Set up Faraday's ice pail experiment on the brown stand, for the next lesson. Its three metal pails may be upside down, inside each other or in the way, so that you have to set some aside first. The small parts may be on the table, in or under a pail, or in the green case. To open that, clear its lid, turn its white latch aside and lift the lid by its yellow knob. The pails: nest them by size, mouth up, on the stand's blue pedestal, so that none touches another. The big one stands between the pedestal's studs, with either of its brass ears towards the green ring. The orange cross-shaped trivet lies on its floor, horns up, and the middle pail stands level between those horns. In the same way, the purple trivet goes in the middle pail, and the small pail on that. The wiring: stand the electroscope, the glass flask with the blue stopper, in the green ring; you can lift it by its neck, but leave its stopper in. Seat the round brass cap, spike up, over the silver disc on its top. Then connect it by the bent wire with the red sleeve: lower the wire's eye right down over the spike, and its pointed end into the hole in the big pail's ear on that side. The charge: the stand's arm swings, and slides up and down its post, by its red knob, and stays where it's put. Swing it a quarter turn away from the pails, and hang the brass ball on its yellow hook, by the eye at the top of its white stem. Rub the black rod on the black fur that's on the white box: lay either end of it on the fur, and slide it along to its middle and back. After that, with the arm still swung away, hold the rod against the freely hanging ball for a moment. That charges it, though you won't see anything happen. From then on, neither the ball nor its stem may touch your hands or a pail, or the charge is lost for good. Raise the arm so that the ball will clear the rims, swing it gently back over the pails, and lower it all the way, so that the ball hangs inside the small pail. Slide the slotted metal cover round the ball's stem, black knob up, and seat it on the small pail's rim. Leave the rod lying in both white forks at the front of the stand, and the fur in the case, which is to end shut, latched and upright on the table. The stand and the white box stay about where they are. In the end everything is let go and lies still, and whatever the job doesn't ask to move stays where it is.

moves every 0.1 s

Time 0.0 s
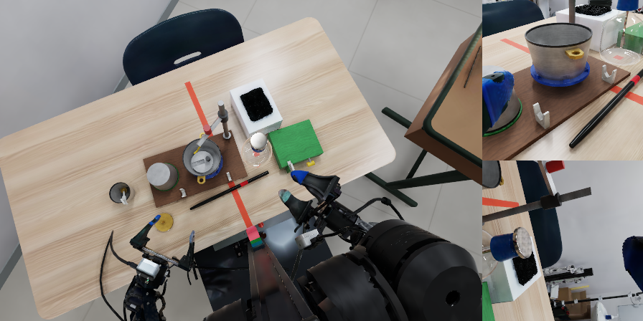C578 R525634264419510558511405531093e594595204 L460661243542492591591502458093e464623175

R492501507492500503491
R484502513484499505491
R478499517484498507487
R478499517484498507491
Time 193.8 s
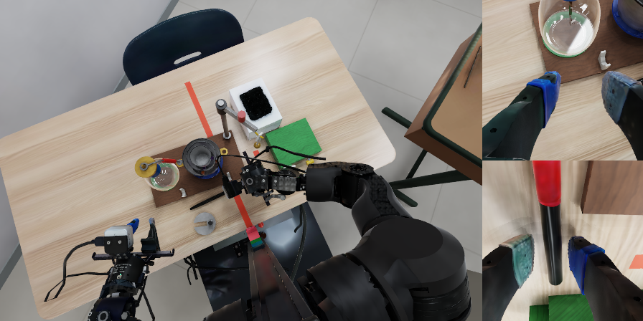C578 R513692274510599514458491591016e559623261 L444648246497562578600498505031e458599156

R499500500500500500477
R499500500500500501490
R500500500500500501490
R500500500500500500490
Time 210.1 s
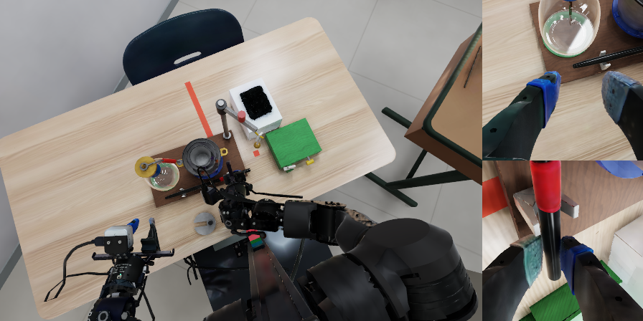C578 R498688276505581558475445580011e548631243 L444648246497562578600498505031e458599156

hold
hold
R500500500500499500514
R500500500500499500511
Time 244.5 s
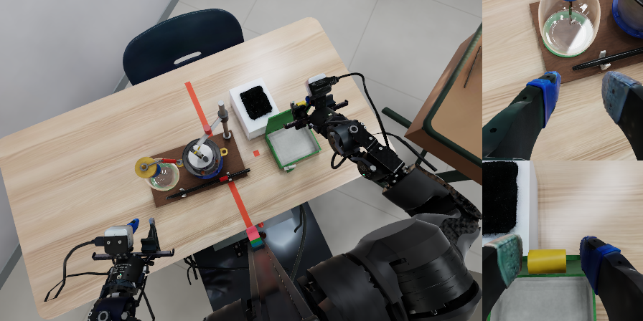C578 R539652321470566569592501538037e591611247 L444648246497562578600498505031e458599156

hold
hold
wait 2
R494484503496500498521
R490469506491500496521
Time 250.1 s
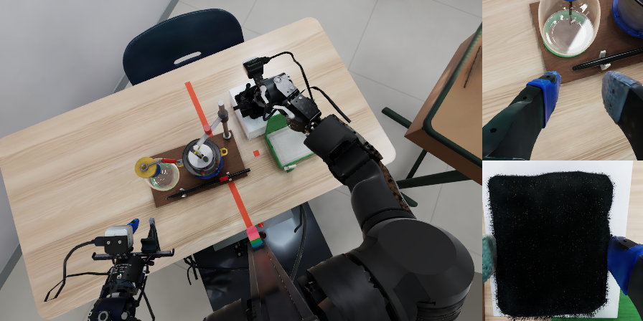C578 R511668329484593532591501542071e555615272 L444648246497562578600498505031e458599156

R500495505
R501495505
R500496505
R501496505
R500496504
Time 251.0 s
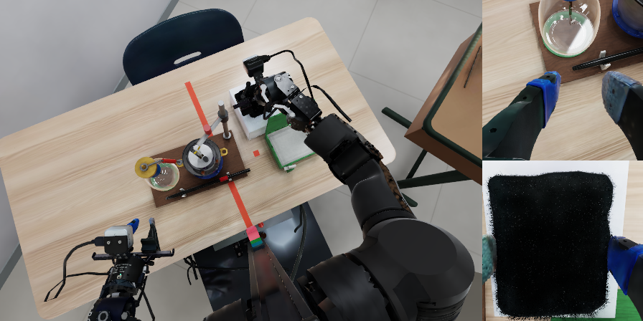C578 R511666330484593533591501541071e556615272 L444648246497562578600498505031e458599156

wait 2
R505479498501500504500
R510458496502500507500
R514450491503500508500
R513453483503499508500
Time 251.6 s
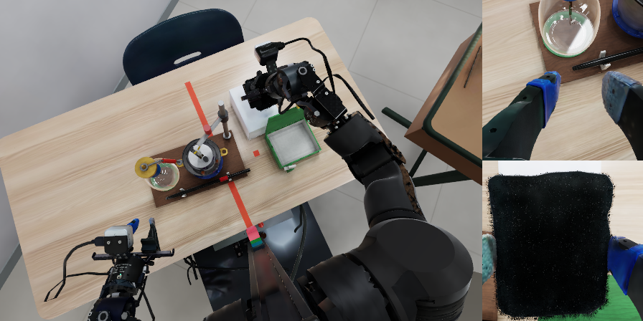C578 R516650328476590537591508540071e566613271 L444648246497562578600498505031e458599156

R515471473501498504500
R515483469
R513492467499498501500
R513497467
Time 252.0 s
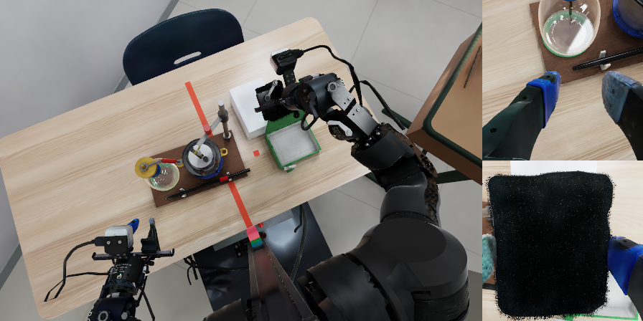C578 R522643317473589537590510542071e578612265 L444648246497562578600498505031e458599156

R515500466
R514503465499499499500
R514505467
R515509467500499498500
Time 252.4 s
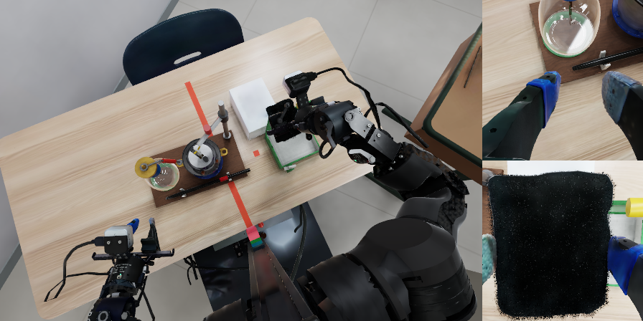C578 R529644304474589538590509542071e587610257 L444648246497562578600498505031e458599156

R515510469
R514519478500500499500
R515528486501500499500
R514529488500500498500
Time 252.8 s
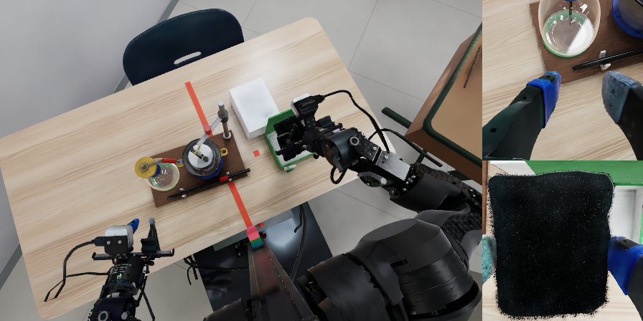C578 R534652296475588540591507542071e593608248 L444648246497562578600498505031e458599156

R513531496500501498500e498511480
R511534504502502498500e493517481
R510533503501503499500
R510533503501502499500
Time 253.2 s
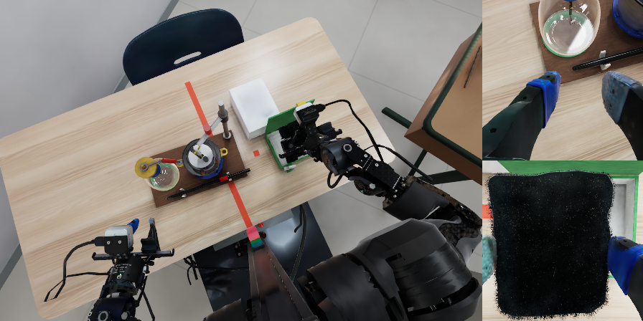C578 R539663299477587545592503540071e592612243 L444648246497562578600498505031e458599156

R510536504501501499500
R510534502500501498500
R507532502
R503530503500501499500
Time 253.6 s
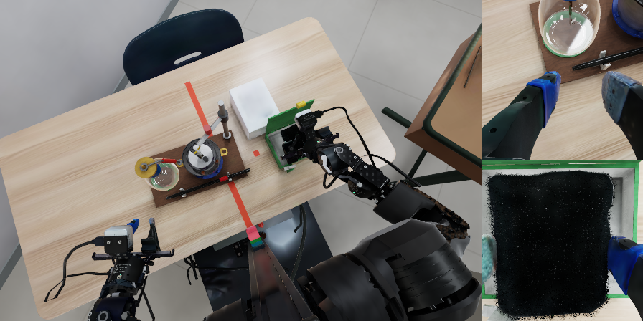C578 R542676301479586547592501539071e589616241 L444648246497562578600498505031e458599156

R501520502
R500515500
R499513500
R499515498
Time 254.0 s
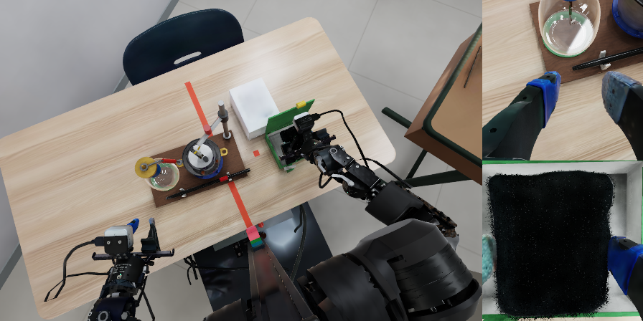C578 R542682302480586547592500538071e586618241 L444648246497562578600498505031e458599156

R499515498
R499509499
R499508499
R499509499
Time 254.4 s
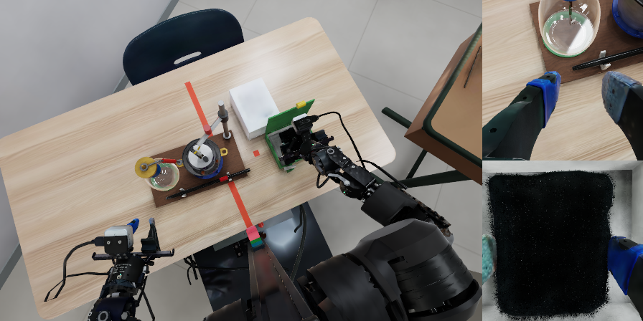C578 R542685302480586547592500538071e585620241 L444648246497562578600498505031e458599156

R499510498
R499509498
R498509499
R498509498
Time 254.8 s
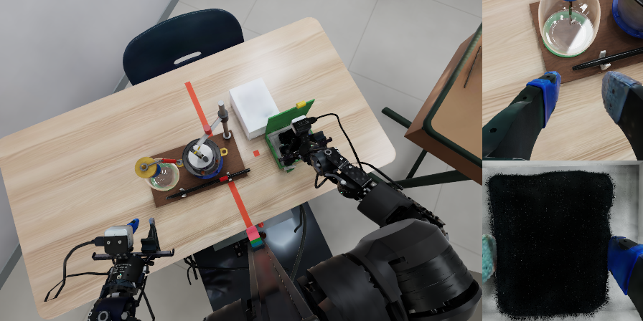C578 R542688302480586547592500538071e583621241 L444648246497562578600498505031e458599156

R499507498
R499504498
R498502498
R498502498499500501515
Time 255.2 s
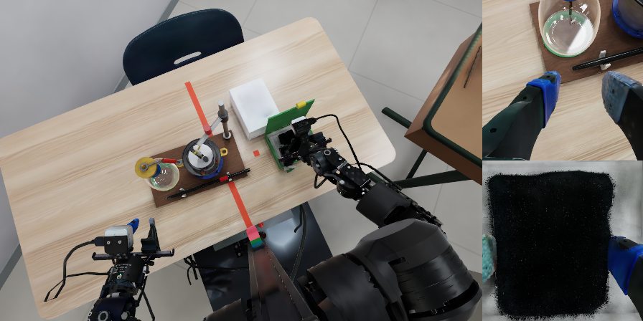C578 R542689302480586547592500538073e583621241 L444648246497562578600498505031e458599156

R498502498499500501515
R499502499500500500509
hold
hold
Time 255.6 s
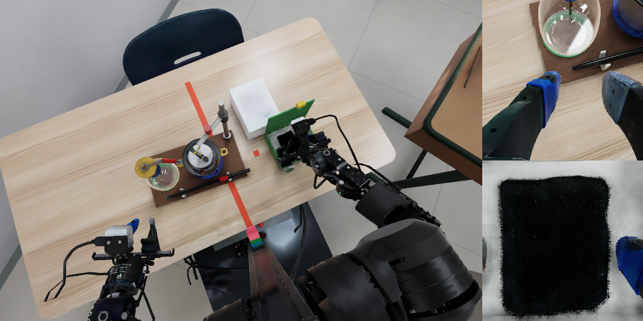C578 R542689302480586547592501538085e583621241 L444648246497562578600498505031e458599156

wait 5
R501484498
R501468496
R501453502501499501490
R501447507501499501490
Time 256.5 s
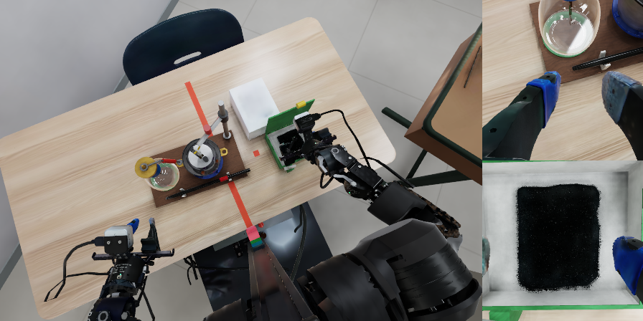C578 R542677301480586546592501538078e588616241 L444648246497562578600498505031e458599156

R501444514503499501478
R500445516503499501483
R501445517503499501478
R501444519504499501486
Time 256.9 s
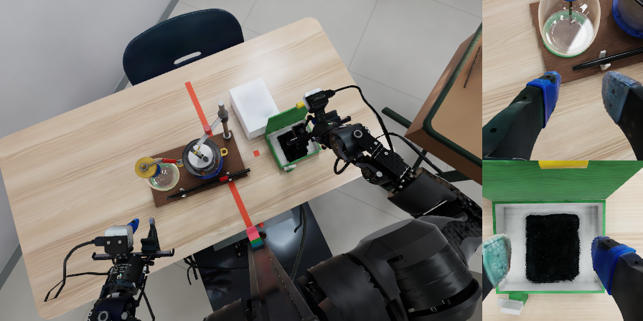C578 R543658306478585547592502539052e593610245 L444648246497562578600498505031e458599156

R500456520504500501493
R498468520503500501500e496499513
R499484512e496502507
R500494505
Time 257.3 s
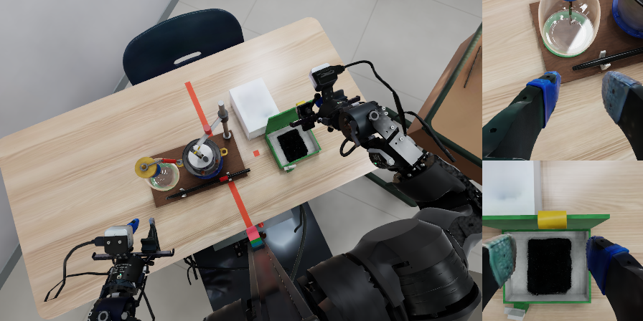C578 R542644314477583551592502539046e592608251 L444648246497562578600498505031e458599156

hold
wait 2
R497511507
R493523514500498500500
R493523513
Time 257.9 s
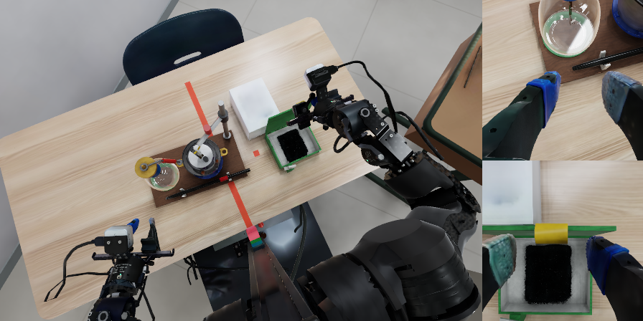C578 R541650317476583550591502541046e590610252 L444648246497562578600498505031e458599156

R496517511
R498507507
R499502502
R500499501501500500460
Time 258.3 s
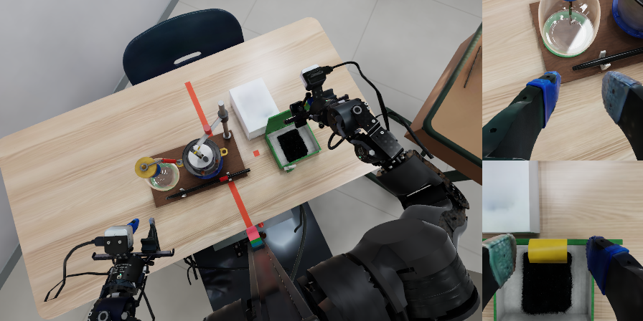C578 R540653319476583550591502540038e588612253 L444648246497562578600498505031e458599156

R500499501501500500460
R500500501500500500469
R500500501500500500478
R500500501500501500478
R500500500500501500478
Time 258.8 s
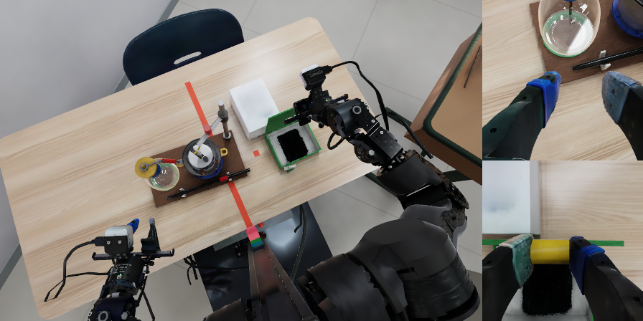C578 R540653319476583551591502541022e588612252 L444648246497562578600498505031e458599156

R506500489
R511501477
R513505470
R513508470
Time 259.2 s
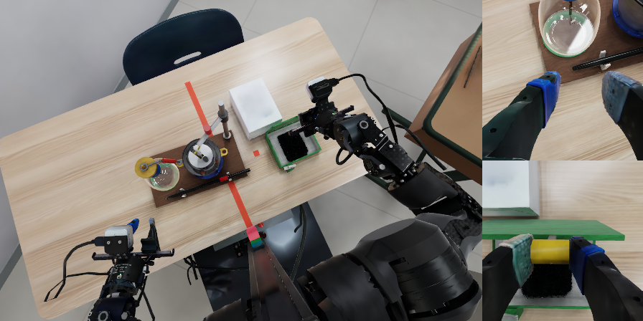C578 R543654311476582551592502540022e593609246 L444648246497562578600498505031e458599156

R512511471
R512513472
R512516473
R511519474
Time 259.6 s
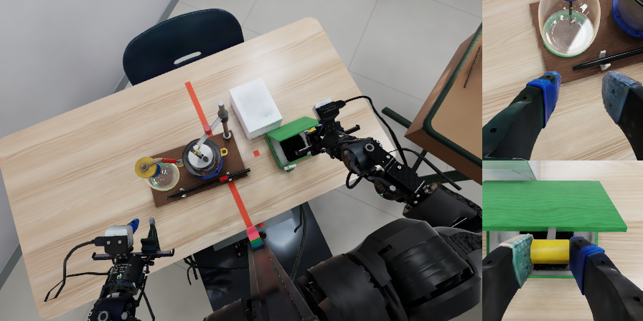C578 R548659300476582551591501541022e597606237 L444648246497562578600498505031e458599156

R510521476
R510524477
R510526480
R509528482
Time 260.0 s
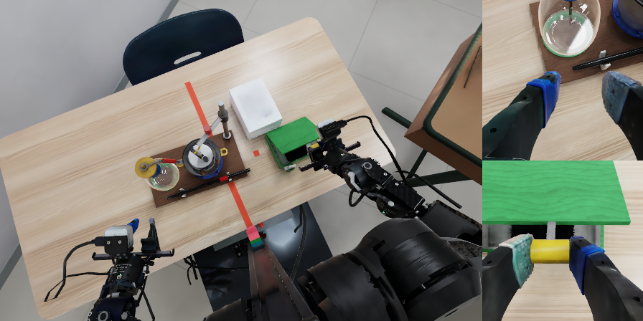C578 R551668292476582551591501541022e598606230 L444648246497562578600498505031e458599156

R508530485
R506529488
R504518493
R503517495
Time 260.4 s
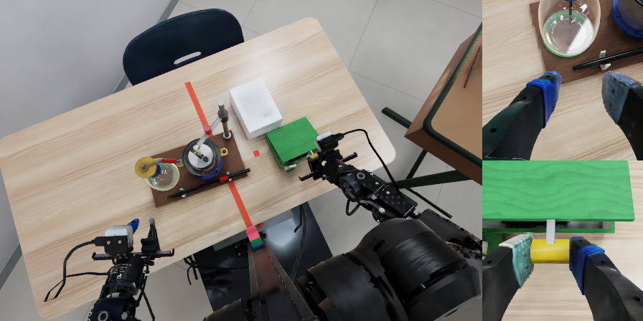C578 R553677288476583551591501541022e596608227 L444648246497562578600498505031e458599156

R503518496
R503516496
R502513498
R502513498
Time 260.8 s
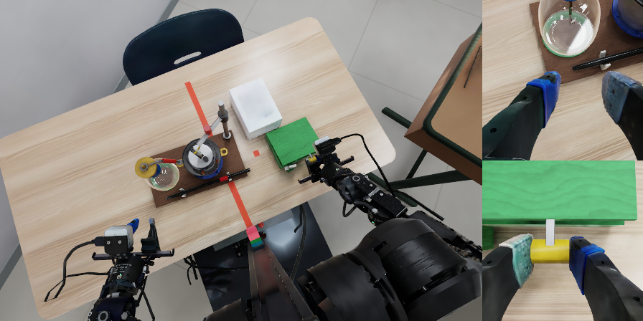C578 R554683287476583551591501541022e594611227 L444648246497562578600498505031e458599156

R502511499
R501508499
R501508499
R502508499
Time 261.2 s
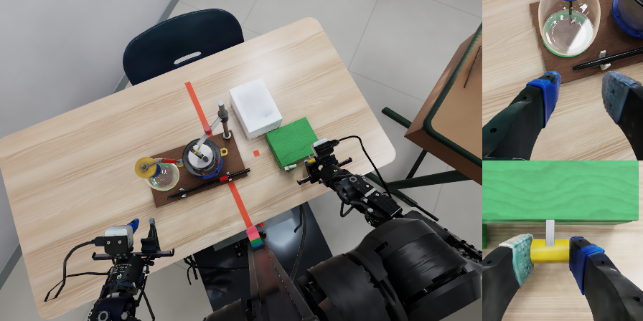C578 R554686287476583551591501541022e593612227 L444648246497562578600498505031e458599156

R502506499
R502505498
R502506498
R502505498
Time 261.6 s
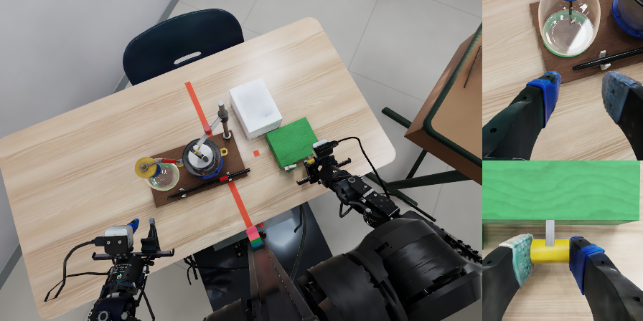C578 R554687287476582552591501541022e592613227 L444648246497562578600498505031e458599156

R502503498
R501503498
R502503498
R502503498
R501503498
R501503498
R502503498
R502503498
R502503498
R502503498
R502503498
R502503498
R501503498499500499518
R501503498499500499518
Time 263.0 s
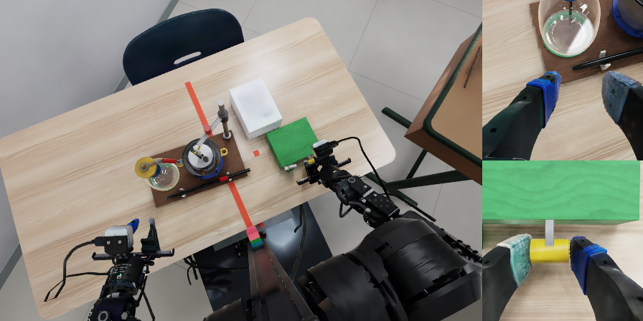C578 R554688287476582551591501541031e592613227 L444648246497562578600498505031e458599156

R501503498499501499514
hold
hold
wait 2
R502484492500495500500
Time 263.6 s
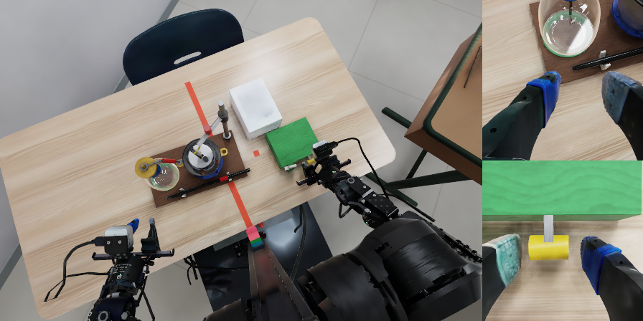C578 R554687286477583551591501541038e593612227 L444648246497562578600498505031e458599156

R504468484500490499500
R499470489500484498489
R492480496500481498489
R491486500500480498494
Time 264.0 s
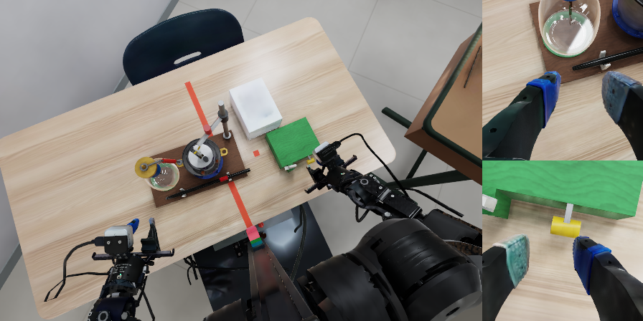C578 R554678283468584544580499560028e599603229 L444648246497562578600498505031e458599156

R493490499500480497500
R493493499501480497500
R492494499500480497500
R492495499500480497500
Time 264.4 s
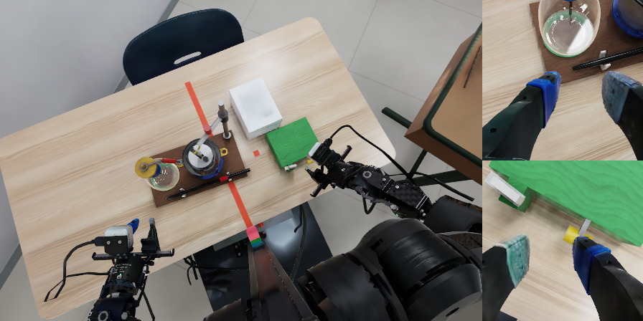C578 R551676282461585535562496578028e601599235 L444648246497562578600498505031e458599156

R493495501501480497500
R492497500500480498500
R493498500500480497500
R493498501501480497500
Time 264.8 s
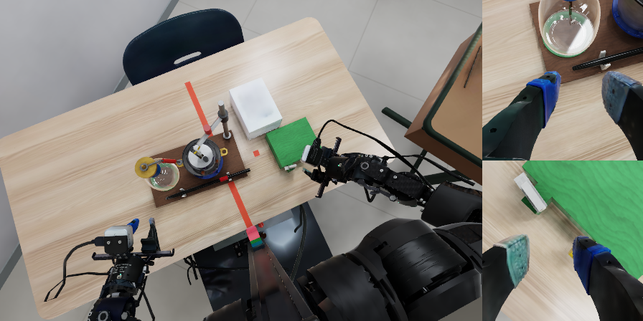C578 R548674281456587521533494594028e601597241 L444648246497562578600498505031e458599156

R493498501500480498500
R494498501500481498500
R494498501501481497500
R493498500501480497500
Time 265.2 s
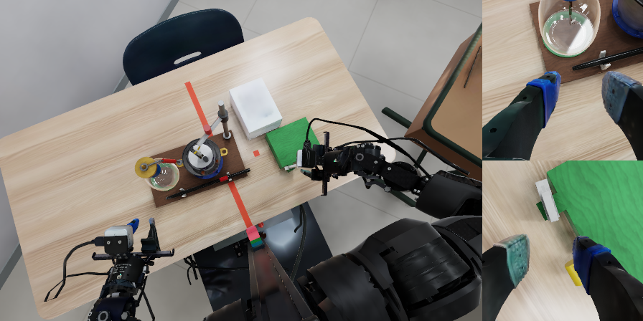C578 R545674281455589510508493599028e600598245 L444648246497562578600498505031e458599156

R492497501500480498500
R492497501500481498500
R492498501500481498500e494500517
R495499500500489499500e497497513
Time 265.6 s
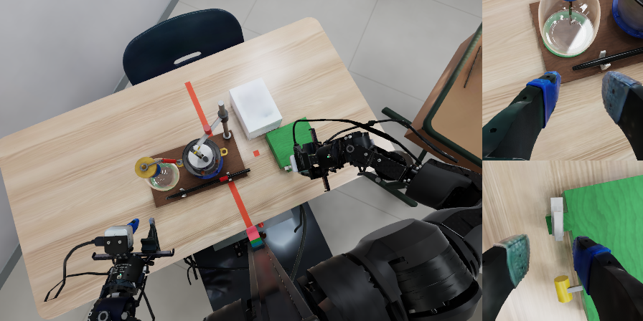C578 R542673281457590496477493597028e597600250 L444648246497562578600498505031e458599156

R500499502
hold
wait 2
R497506501
R495511501
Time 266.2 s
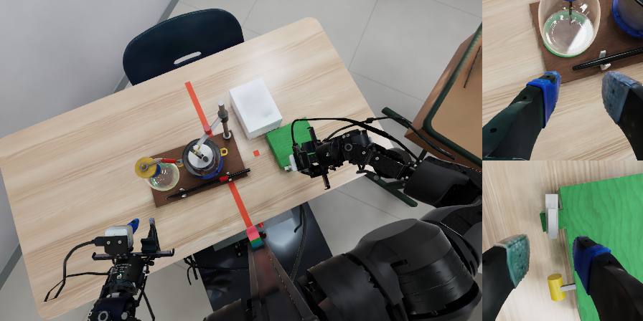C578 R542675282459591497476492597028e596601252 L444648246497562578600498505031e458599156

R493513499
R494511499e495503508
R495506500e497497510
R498505500
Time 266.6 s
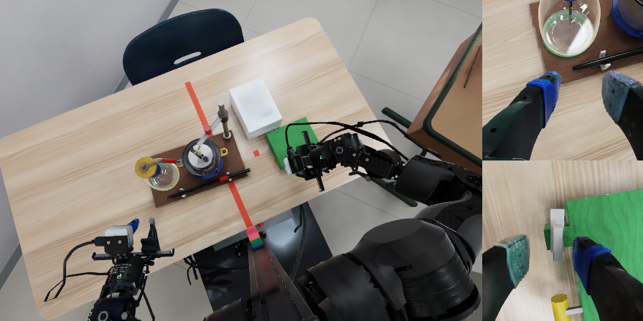C578 R540679280459591495475494597028e594603253 L444648246497562578600498505031e458599156

R498505502
R497507499
R495507498e496500507
R496504499e498496509
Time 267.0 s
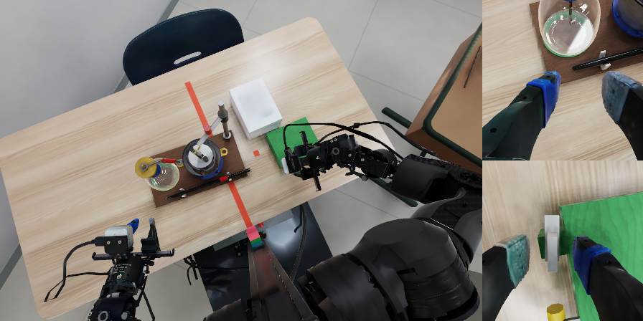C578 R538681281459591495475494597028e593604255 L444648246497562578600498505031e458599156

hold
hold
R500499501500500501478
R500500500500500501478
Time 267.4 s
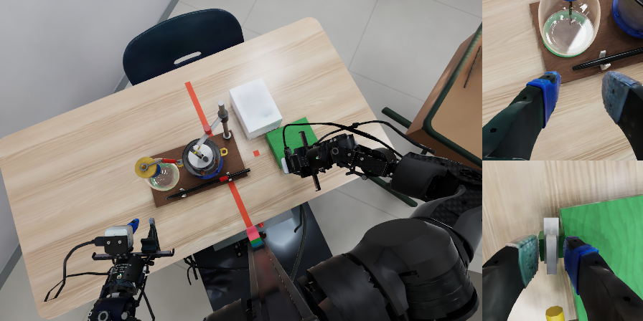C578 R538681281458591496475493597011e593603256 L444648246497562578600498505031e458599156

R500500500500500500490
hold
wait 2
R500500500500508500500
R500500501500517500500
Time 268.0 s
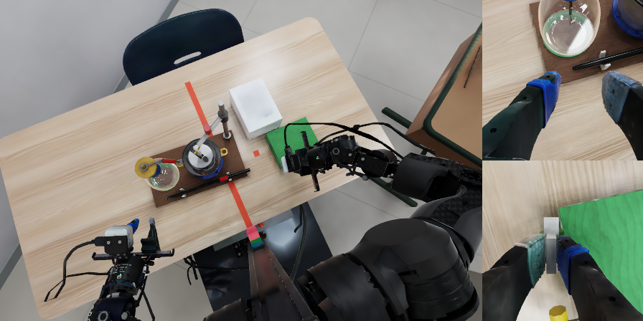C578 R538681281457590498483494598007e593603255 L444648246497562578600498505031e458599156

R500500501500520500500
R500500501500519500500
R500500501500519500500
R501500501501519499500
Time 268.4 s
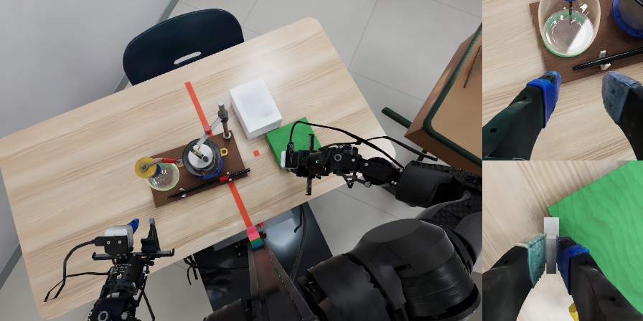C578 R538681282459590510512494599007e595603253 L444648246497562578600498505031e458599156

R501500500501519499500
R501500501500519499500
R501500501500519500500
R501500500500519500500
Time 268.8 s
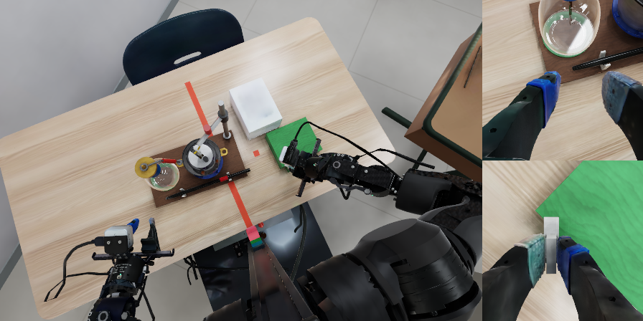C578 R538681282464591522540494592007e595604250 L444648246497562578600498505031e458599156

R501500500500520499500
R501500500500520499500
R501500500500519500500
R501500500500519500500
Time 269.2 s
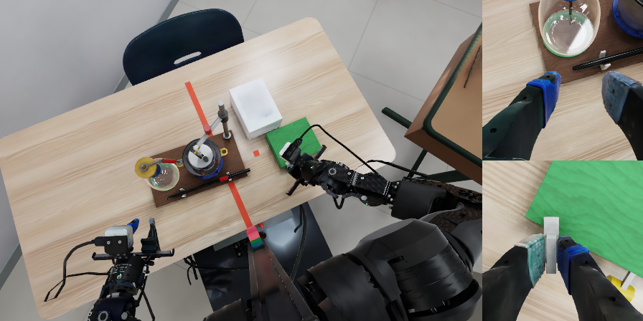C578 R538681282472591531564493577007e594607247 L444648246497562578600498505031e458599156

R501500500500519499500
R501500500499519499500
R501500500499520500500
R501500500500520500500
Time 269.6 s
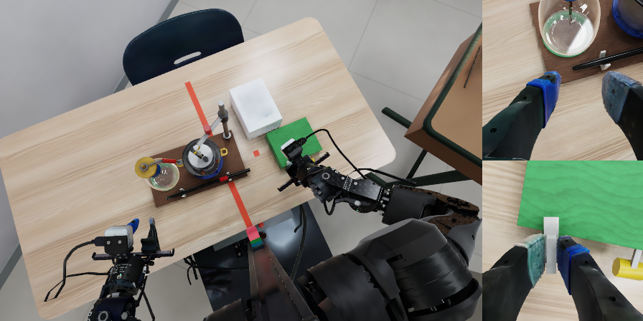C578 R538681282481591537581493559007e592611244 L444648246497562578600498505031e458599156

R501500499500516500500
R501500499500511500500e493512484
R501500499500505500500e495508486
hold
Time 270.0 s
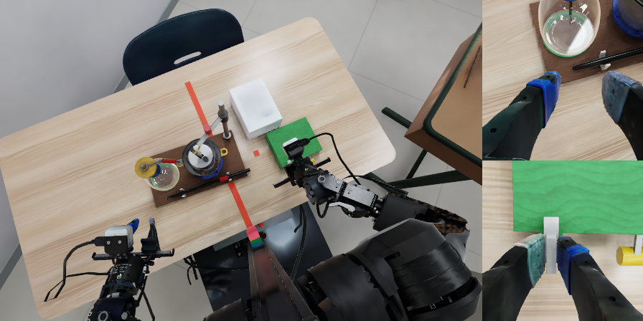C578 R539681283487591540590493544007e590615239 L444648246497562578600498505031e458599156

hold
hold
hold
R501501499499500500517
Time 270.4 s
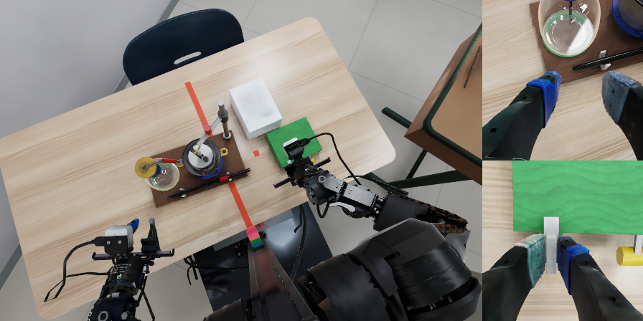C578 R539681282488591540590493544010e590615239 L444648246497562578600498505031e458599156

R500501499499500500517
R500500501500501500510
hold
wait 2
R504479493
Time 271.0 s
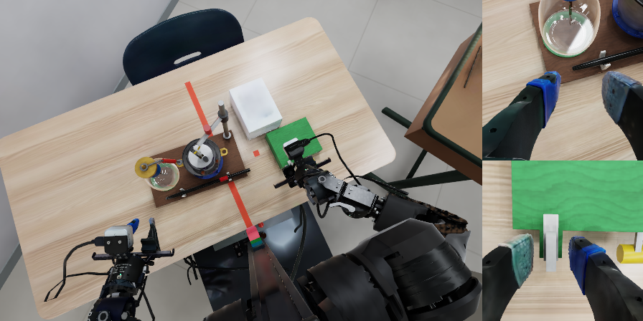C578 R539680282488591539590493543023e591614239 L444648246497562578600498505031e458599156

R509459486
R512448486
R514448487e523465489
R508469493e512481488
